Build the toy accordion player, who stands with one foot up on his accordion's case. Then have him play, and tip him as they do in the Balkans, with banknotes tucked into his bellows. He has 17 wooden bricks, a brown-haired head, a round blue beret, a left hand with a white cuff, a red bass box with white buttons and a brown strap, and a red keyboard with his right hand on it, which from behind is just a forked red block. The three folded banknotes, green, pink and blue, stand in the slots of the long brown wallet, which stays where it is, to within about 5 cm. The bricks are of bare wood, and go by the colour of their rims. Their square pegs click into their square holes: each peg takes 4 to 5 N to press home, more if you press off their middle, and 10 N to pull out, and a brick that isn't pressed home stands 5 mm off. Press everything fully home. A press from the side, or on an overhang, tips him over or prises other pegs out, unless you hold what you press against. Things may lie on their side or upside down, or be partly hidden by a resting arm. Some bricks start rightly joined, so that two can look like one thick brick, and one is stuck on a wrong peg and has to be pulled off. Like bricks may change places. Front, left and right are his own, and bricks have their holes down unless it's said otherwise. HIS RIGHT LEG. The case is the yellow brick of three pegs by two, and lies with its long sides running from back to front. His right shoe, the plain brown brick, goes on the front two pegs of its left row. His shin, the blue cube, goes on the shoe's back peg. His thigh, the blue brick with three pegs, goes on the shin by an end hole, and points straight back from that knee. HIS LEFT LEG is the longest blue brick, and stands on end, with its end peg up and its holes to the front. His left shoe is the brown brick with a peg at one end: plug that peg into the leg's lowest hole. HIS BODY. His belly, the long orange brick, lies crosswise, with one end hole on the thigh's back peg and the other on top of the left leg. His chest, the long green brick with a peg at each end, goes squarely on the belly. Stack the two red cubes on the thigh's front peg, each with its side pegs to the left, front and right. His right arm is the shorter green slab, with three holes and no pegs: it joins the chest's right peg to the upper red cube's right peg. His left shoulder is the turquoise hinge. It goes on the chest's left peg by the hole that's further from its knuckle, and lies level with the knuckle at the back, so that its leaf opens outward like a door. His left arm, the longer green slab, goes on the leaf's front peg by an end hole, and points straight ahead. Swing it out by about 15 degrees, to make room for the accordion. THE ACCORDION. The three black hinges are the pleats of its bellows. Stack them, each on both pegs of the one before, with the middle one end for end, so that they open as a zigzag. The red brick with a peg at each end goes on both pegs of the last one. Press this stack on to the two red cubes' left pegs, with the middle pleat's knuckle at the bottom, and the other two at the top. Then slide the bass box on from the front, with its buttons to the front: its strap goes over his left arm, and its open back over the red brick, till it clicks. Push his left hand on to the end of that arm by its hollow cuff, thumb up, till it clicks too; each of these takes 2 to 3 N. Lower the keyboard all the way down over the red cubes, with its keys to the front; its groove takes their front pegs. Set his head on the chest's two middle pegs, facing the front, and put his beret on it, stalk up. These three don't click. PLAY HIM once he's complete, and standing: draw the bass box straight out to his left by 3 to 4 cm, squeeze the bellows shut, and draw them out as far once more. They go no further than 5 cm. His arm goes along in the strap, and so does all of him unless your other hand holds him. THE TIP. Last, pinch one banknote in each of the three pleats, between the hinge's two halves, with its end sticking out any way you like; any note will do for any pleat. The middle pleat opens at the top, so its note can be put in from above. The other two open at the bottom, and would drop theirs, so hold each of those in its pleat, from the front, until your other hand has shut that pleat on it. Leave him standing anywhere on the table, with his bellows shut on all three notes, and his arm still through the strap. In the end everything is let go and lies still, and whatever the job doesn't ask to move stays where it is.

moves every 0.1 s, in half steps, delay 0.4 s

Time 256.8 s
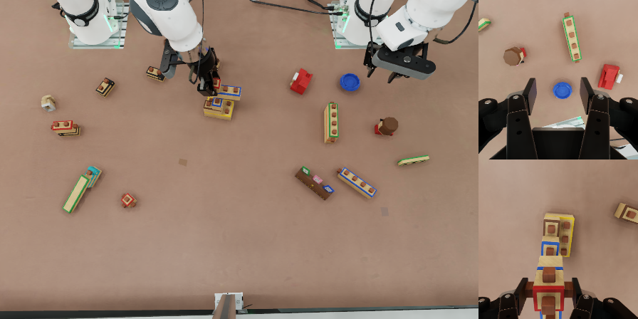C571 R488719381524597499515498599054e386601445 L597684367500600500406500535052e664603467

R496512490494504497490
R496514490494504497490
R495512491494502497490
R496508493494502497490
